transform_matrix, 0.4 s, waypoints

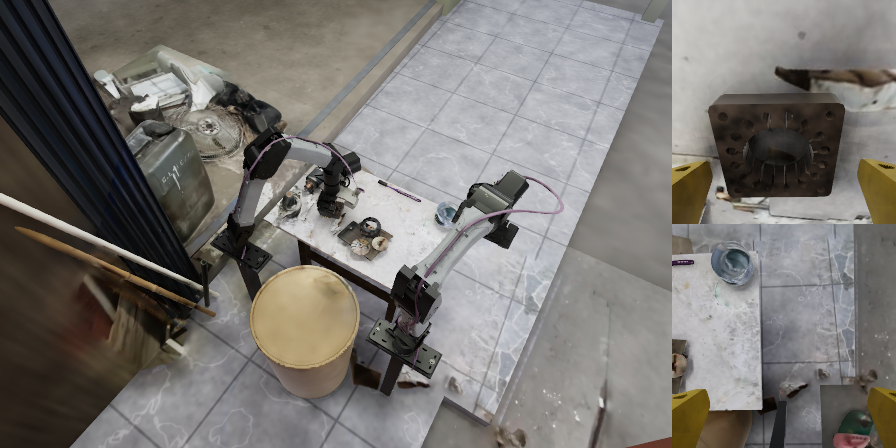R 274 -354 320, 47 0 -88, -1 -100 -1, 94. L 320 149 30, -1 0 -100, -97 -26 1, 86. Camera -443 -361 1172, 50 32 -81, 54 -84 0
right matrix: 0.885 -0.009 0.466 0.274 -0.010 -1.000 0.001 -0.354 0.466 -0.006 -0.885 0.320; gripper: 0.094
left matrix: 0.259 -0.966 -0.010 0.320 -0.966 -0.259 0.002 0.149 -0.004 0.009 -1.000 0.030; gripper: 0.086

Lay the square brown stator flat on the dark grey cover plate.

left matrix: 0.255 -0.967 -0.004 0.325 -0.967 -0.255 -0.001 0.146 0.000 0.004 -1.000 0.013
